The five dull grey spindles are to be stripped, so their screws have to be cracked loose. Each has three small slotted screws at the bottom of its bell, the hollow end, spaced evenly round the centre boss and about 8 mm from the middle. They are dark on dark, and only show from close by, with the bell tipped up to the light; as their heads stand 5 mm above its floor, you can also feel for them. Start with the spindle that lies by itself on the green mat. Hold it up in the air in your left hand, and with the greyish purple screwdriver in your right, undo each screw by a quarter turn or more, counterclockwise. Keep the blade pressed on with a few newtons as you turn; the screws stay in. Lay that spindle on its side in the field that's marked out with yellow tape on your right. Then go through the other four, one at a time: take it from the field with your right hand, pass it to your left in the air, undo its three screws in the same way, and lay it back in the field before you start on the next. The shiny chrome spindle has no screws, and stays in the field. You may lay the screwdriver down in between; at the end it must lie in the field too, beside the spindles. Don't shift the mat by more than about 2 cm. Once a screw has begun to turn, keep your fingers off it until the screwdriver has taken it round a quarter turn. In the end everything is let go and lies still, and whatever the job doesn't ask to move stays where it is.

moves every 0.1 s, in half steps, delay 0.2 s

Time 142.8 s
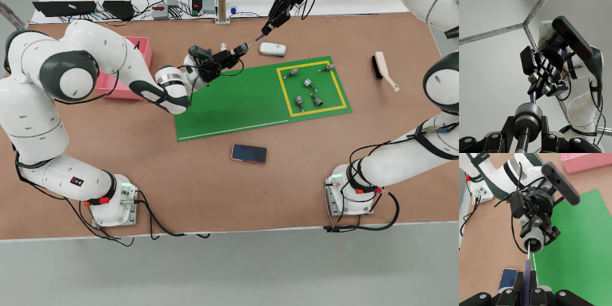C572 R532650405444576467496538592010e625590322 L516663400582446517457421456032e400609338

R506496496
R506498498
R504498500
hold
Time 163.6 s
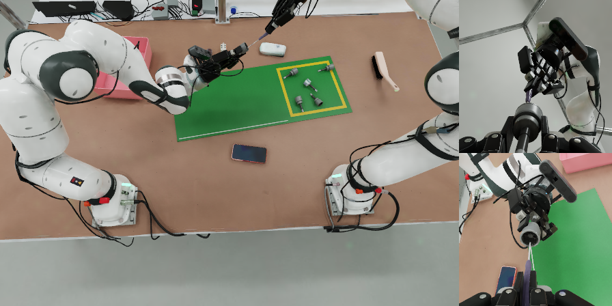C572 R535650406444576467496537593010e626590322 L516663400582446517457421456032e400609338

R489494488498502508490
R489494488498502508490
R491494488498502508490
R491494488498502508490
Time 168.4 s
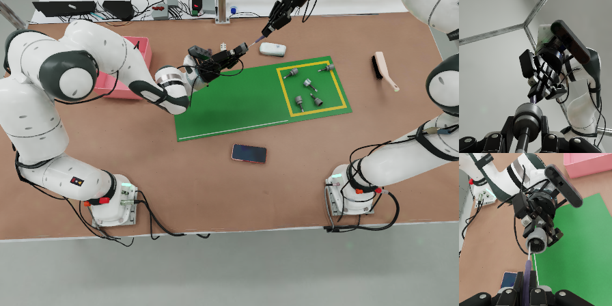C572 R532651404441574467495538592010e626589321 L515663400582446517457421456032e399608338

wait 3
R504496502
R508492502
R512488502
R516484503
R516486501
R514486499 L500504498
R512490495 L498506500
R510492494 L498506500
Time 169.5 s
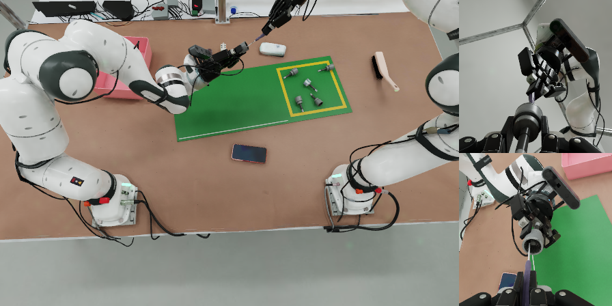C572 R533650405441574467495537593010e626589321 L516662400582446517457421456032e399608338

R510494492 L498506500
R508494494 L498506500
R508496492 L498506500
R506496492 L498506500
R506498492 L498506500
R506498492 L498506500
R506498492 L498504500
R506498492
R506498492
R506498492
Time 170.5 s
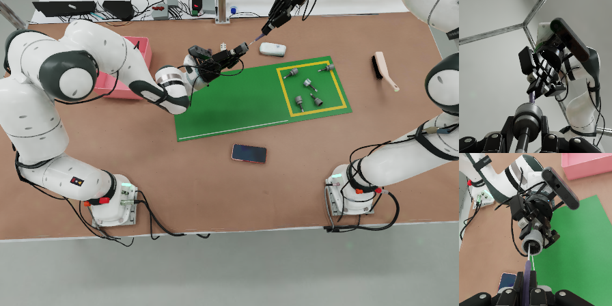C572 R532650406441574467495537593010e626590321 L516662400582446517457421456032e400608338

R506498492
R506498492
R506498492
R506498492
R506498494
R506498496
R506498496
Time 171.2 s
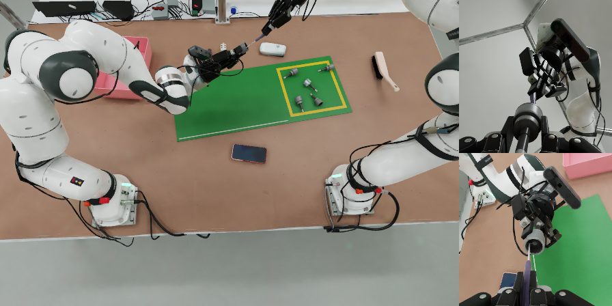C572 R532650405441574467494538593010e626590321 L515663400582446517457421456032e400608338

R504496498
R504498498
hold
hold
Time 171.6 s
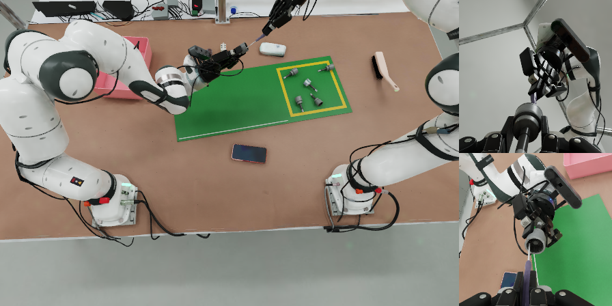C572 R533650405441574466494538592010e626589321 L515663400582446517457421456032e400608338

hold
R502504498
R502504498
R502504498
R502504498
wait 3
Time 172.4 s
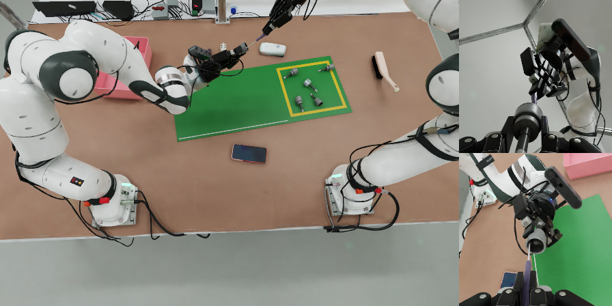C572 R533650405441574467494538593010e626589321 L515663400583446517457421456032e400608338

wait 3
R498498504
R496498506
R494500506
R494502506
R494502506
R492504506
R492504506
R492506506
R490506506
R490508506
R490506506
R490506506
R490504506
R490504506
R490504506
R492504506
R494506506
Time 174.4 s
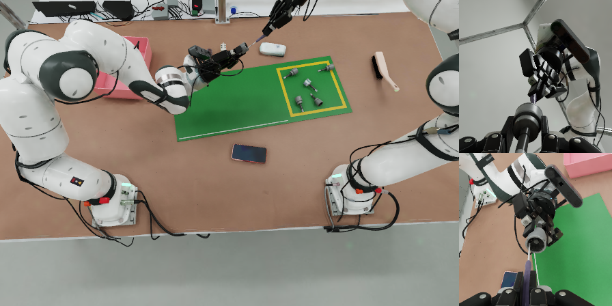C572 R533650404441574467495538593010e626589321 L515662400582446517457421456032e400608338

R496504506
R498504506
R498502504
R498500504
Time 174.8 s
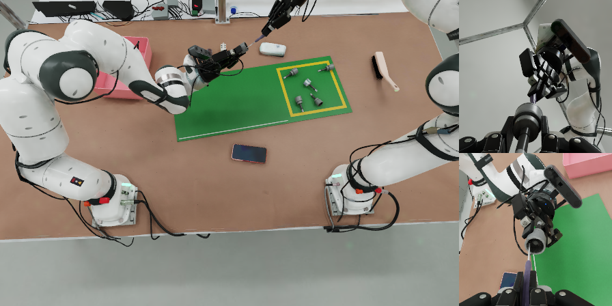C572 R532650405441574467495537593010e626589321 L515662400582446517457421456032e399608338

R498500504
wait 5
L502498498
L504498496
L504498496
R504494502 L504498496
R510492502 L504498496
R514488503 L504498496
R516484501
R514486499 L498502502
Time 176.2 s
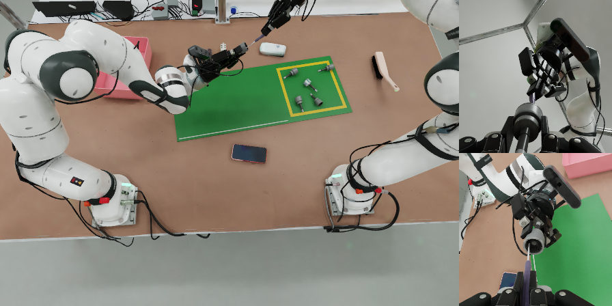C572 R532650405441574467495538593010e626590322 L515662400582446516457421456032e400609338

R512488499 L496506504
R510490498 L496506504
R508492496500502502490 L496508504
R508492496 L496508504
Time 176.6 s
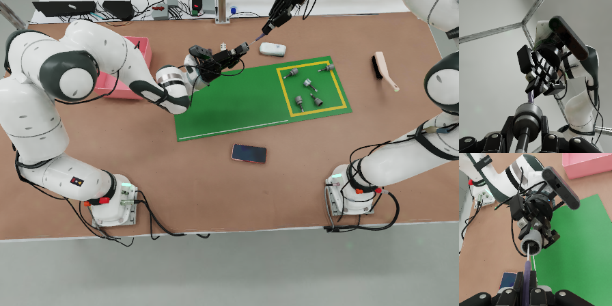C572 R533650406441574467495538593010e626590322 L516662399582445516456422456032e400609338

R506494496 L496508504
R506494494 L496508504
R506496492502504502490 L496508504
R504496492 L496506504
R504498492 L496504502
R504500488
R505500486
R505500486
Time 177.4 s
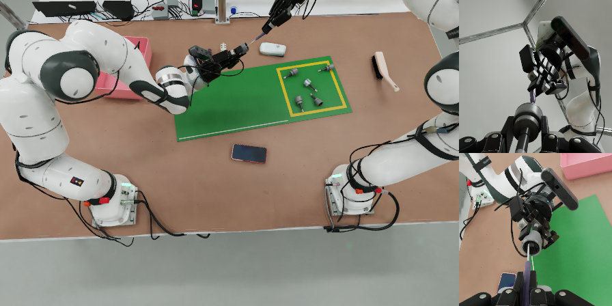C572 R533650406441574468495537593010e626590322 L516663400582446516457421456032e400609338

R505500486
R505500486
R505500484
R505500484
R503498486
R500496490
R498496494
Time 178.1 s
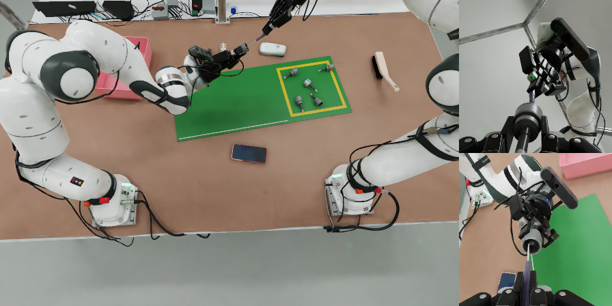C572 R533650406441574468496537593010e626589321 L516663400583446517457421456032e400609338

R496496500
R496498502
R496500504
R498500504
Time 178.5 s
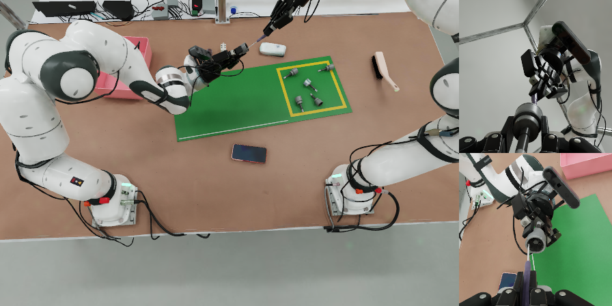C572 R534650404440574469497537593010e627589319 L516663400583446517457421456032e400609338

R498500504
hold
hold
R500502504
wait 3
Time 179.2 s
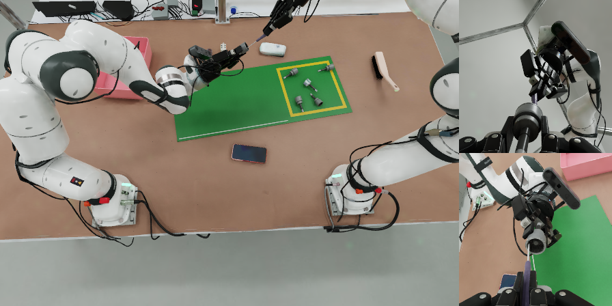C572 R533650404440574469497537593010e627589319 L516662400582446516457421456032e400609338

hold
hold
hold
R500496502
R498496502
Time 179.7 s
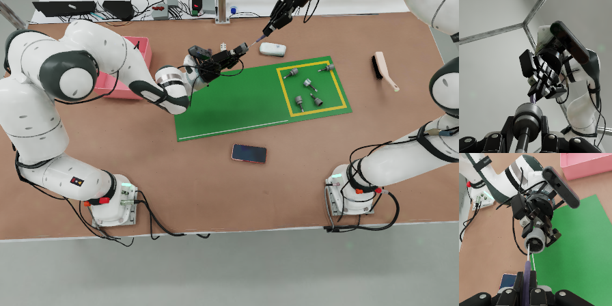C572 R533650404440574468496537593010e627589319 L516663400583446516457421456032e400609338

hold
hold
hold
hold
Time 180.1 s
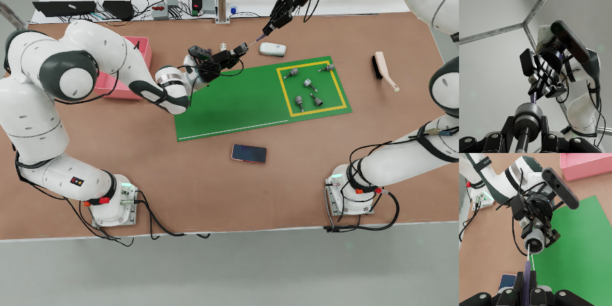C572 R533650405440574469496536593010e627589319 L515663400583446516457421456032e400609338

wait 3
R500500502
R498500504
hold
R498502502
R498504500
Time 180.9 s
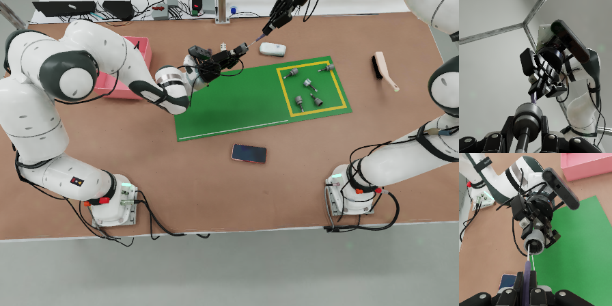C572 R533650405440573468496537593010e627589320 L515663400583446516457421456032e400609338

R498504500
R498504500
R498504500
R496504500
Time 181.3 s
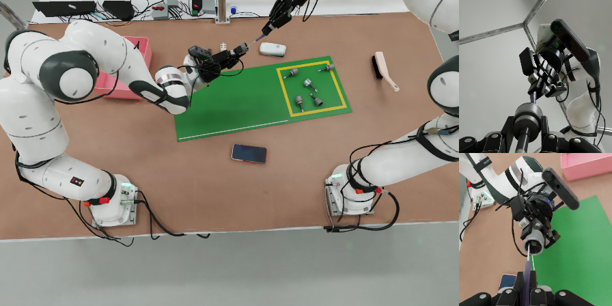C572 R532650405440573468496537593010e626589320 L516663400583446516457421456032e400609338

R496504500
R498504500
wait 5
R504498502
R510496502
R512490502
R516486503
R514486501
R510484496
R508486494
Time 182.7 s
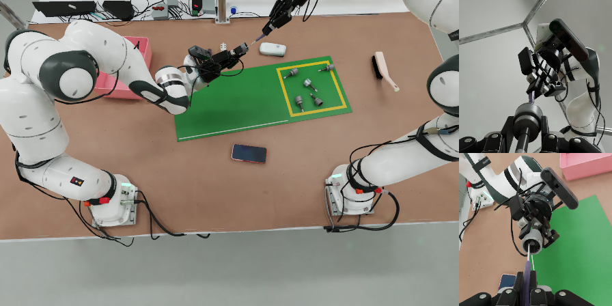C572 R533650406440573468496537593010e626589320 L516663400582446517457421456032e400609338

R506488492
R506492492500500502490
R504492492
R504494490
R504494488
R502496488
R502498488
R502498488
R502500488
R502500488
R502500488
R502500490
R502498490
R502498490
R502498490
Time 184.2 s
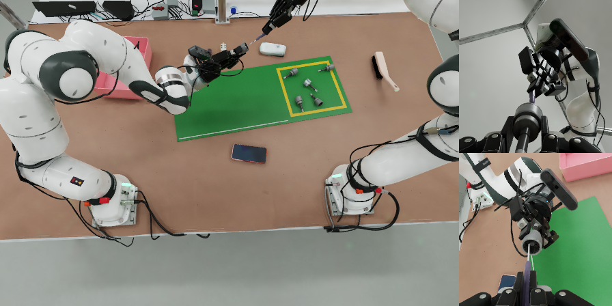C572 R533650406440573468496537593010e626589320 L516663400582446517457421456032e400609338

R504498490
R502498492
R502498494
hold
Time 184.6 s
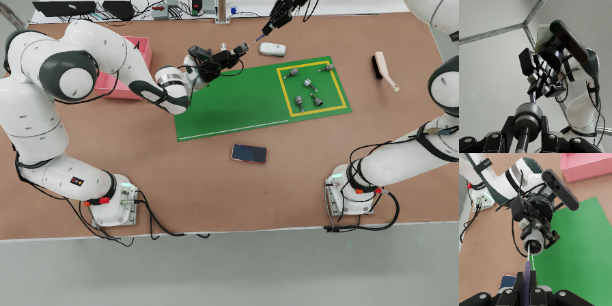C572 R533650405439573468496537593010e627589320 L516663400582446517457421456032e400609338

hold
hold
hold
hold
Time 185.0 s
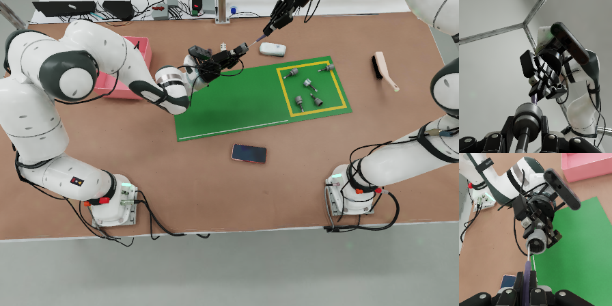C572 R533650404439573469496537593010e627589319 L516662400582446517457421456032e400608338

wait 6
R506496504
R512494504
R518488505
R522484505
R522482501
R524480499
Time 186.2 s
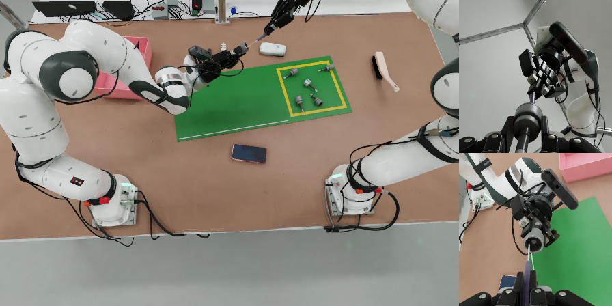C572 R534649405439573469497537593010e627589319 L516662400582446517457421456032e400608338

R520482497
R518484497
R530478499500496500490
R544470504500496502490
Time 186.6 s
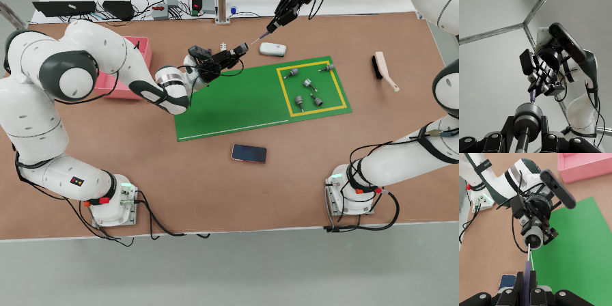C572 R536648406438573470497536593010e628588318 L516662400582446517457421456032e400608338

R556464506500494504490
R564460509502492504490
R552498508504488510490
R538536506503482516490
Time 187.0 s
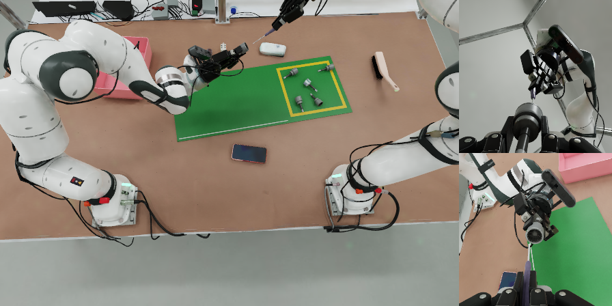C572 R541645406438572470496536593010e629588317 L516662400582446517457421456032e400608338

R522550501501484514490
R508574498499484514490 L500500500492504498490
R498584502501484514490 L500500500484510497490
R492594506503484516490 L500500500478514495490
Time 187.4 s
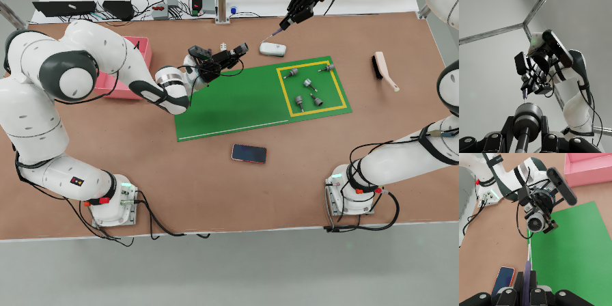C572 R547648407435569468487532594010e630588318 L516662400582446517457421456032e399608338

R494570506501490512490 L500500500482512495490
R494572508501490514490 L500502500482512495490
R492574508501488514490 L502502500480514495490
R492584508503486516490 L502502498476516495490
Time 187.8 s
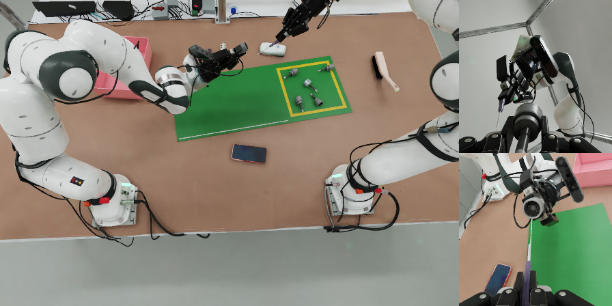C572 R546661407434565464478530593010e629589322 L515662400582446517454419465032e399608338

R496566508501490512490 L502504498482512497490
R494570508501490514490 L502506498480514497490
R494574508501490516490 L502508498478516497490
R492584508503488518490 L502508498476518497490
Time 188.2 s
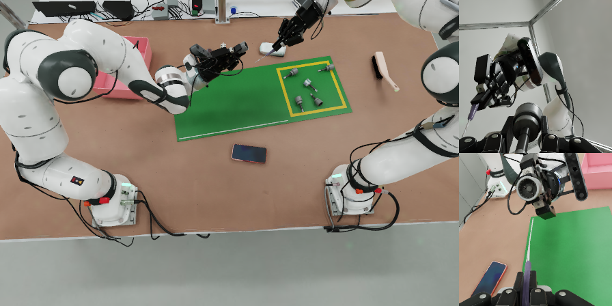C572 R545672407432562461471526592010e627591327 L515662400582445517450417475032e399608338

R494566508501490512490 L504508496482514497490
R494570508501490512490 L504508494490510500490
R490574510503488514490 L504508494494506500490
R488582509503486518490 L504510494496504500490
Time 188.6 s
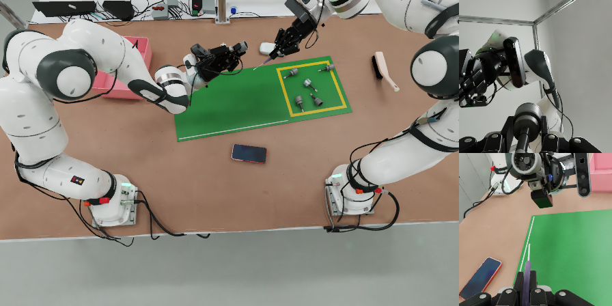C572 R545683408430558458464523591010e625594333 L515661401582445518447416486032e398608338

R490564510501490514490 L504510494
R490570510501490514490 L502510496
R487572513503488516490 L502510496
R485580515503486518490 L500508498
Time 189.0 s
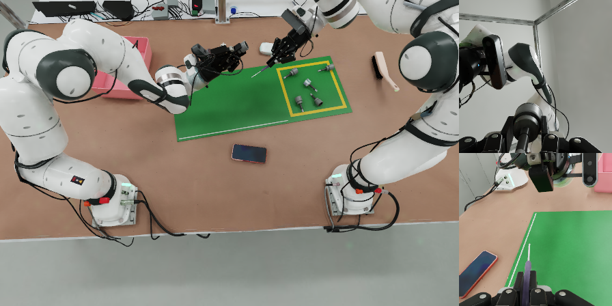C572 R544694407429555455458519589010e623598339 L515661400582445518447416488032e398608338

R485560515501490516490 L500508498
R485566519501488516490 L500504496
R483570519501488518490
R481580519503486520490
